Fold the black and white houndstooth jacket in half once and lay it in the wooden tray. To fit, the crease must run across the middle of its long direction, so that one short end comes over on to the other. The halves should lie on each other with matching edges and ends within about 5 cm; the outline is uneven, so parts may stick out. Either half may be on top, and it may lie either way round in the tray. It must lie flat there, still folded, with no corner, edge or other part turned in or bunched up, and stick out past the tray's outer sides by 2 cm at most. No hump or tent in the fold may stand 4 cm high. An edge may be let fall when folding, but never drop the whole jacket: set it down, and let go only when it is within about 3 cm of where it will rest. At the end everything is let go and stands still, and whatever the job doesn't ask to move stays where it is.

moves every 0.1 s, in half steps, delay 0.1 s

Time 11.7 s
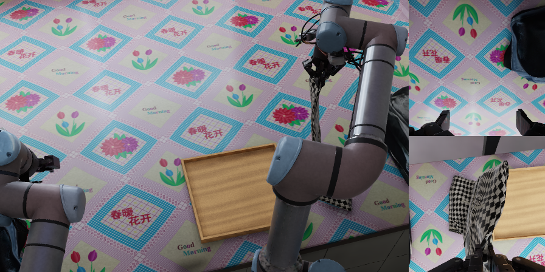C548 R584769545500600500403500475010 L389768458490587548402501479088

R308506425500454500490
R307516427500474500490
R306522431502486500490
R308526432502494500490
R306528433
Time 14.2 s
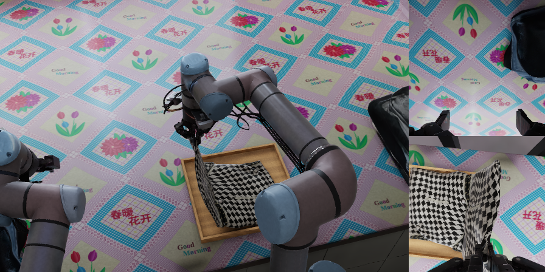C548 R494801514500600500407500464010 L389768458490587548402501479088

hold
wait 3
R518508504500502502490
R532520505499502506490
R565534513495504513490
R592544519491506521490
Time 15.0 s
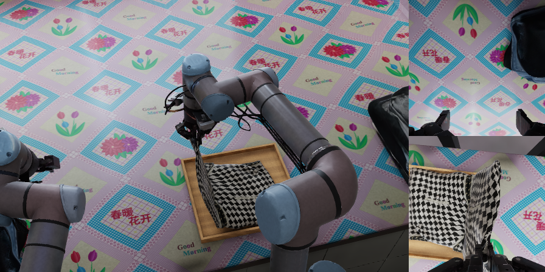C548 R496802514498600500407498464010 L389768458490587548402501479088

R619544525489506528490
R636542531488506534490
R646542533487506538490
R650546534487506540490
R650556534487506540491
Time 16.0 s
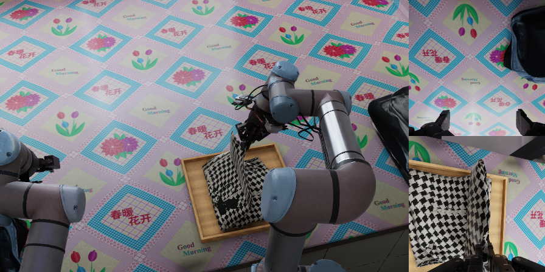C548 R534818523464593488412462472009 L389768458490587548402501479088

R615616524488506542491
R608624523488506542491
R596632520488506542491
R589640516489506541491
R575642513489506541491
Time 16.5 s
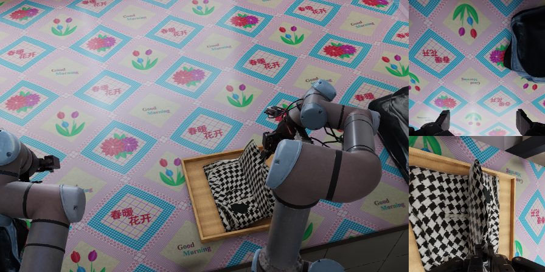C548 R553837527443580484423441478009 L389768458490587548402501479088

R565644511489506539491
R549634509490506533491
R538624505491504529491
R526602502493504521491
R518582502494502517491
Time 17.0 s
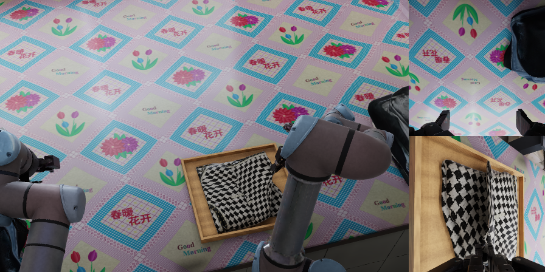C548 R561857529429568482434427483009 L389768458490587548402501479088

R512556501496502509491
R506536499497502505491
R504522499
R502512498
R500508498
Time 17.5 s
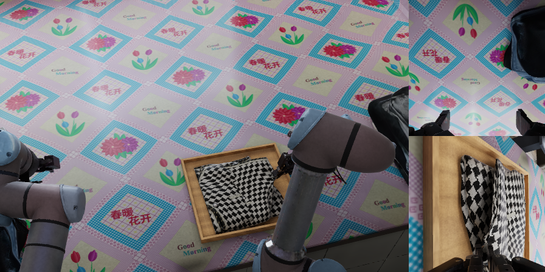C548 R563863529426565482437424485009 L389768458490587548402501479088

R500506498
R500504498
R500504498
R498504498500498500521
R498504498500498500521
R498504498500498500521
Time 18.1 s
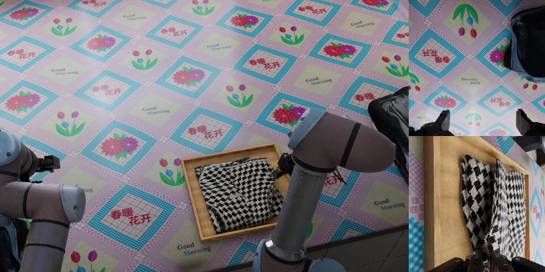C548 R563864529426565482437424484009 L389768458490587548402501479088

R500504498500500500521
R500502498500500500511
hold
hold
hold
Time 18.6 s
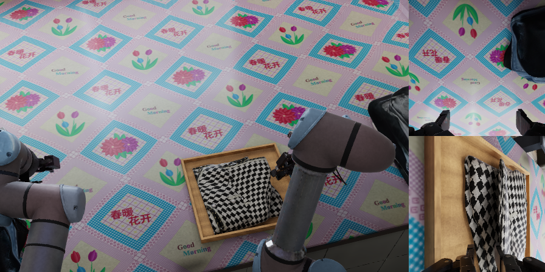C548 R562864529426565482437424484030 L389768458490587548402501479088

hold
hold
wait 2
R512486503500500500509
R523472507500500500509
R537434510500500500518
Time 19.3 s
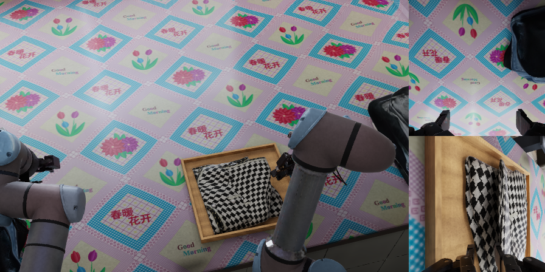C548 R563864528426565481437424485030 L389768458490587548402501479088

R550400515500500500518
R550364514500500500523
R550338514500500500522
R541340511500500500513
R531350507500500500513
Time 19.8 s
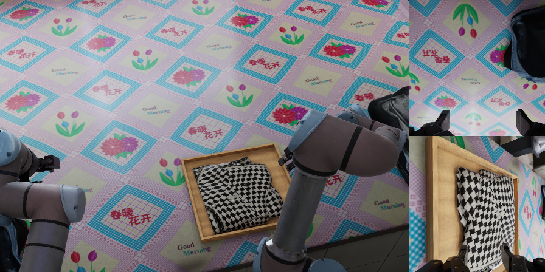C548 R569849530426565481437424485054 L389768458490587548402501479088

R519390504
R512428503
R506458501
R504478501
R502488500
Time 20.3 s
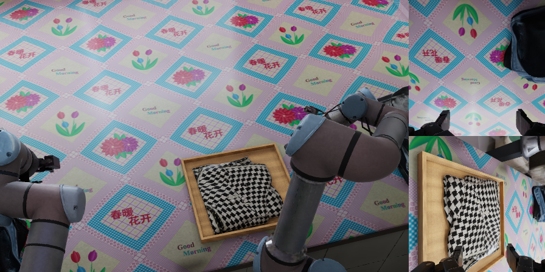C548 R572834531426564481437424485061 L389768458490587548402501479088

R502492500
R500496500
R500498500
hold
hold
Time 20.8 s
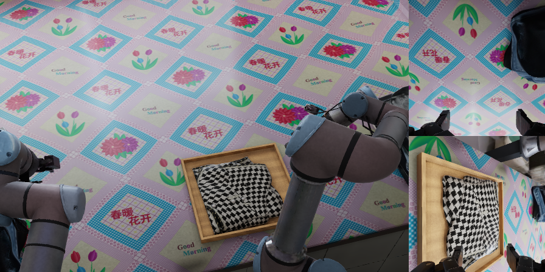C548 R573833531426565481437424485061 L389768458490587548402501479088

hold
hold
hold
hold
hold
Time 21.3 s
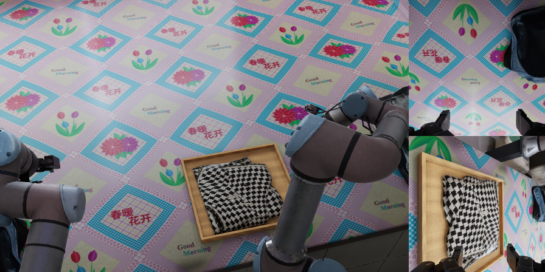C548 R573833531426565481437424485061 L389768458490587548402501479088

hold
hold
hold
hold
hold
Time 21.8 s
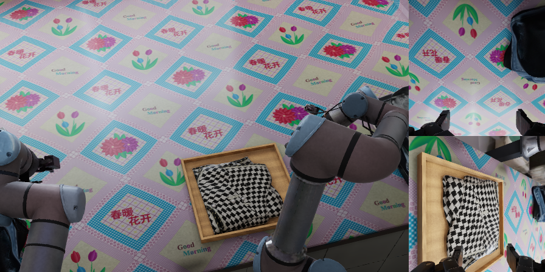C548 R573833531426565481437424485061 L389768458490587548402501479088

done
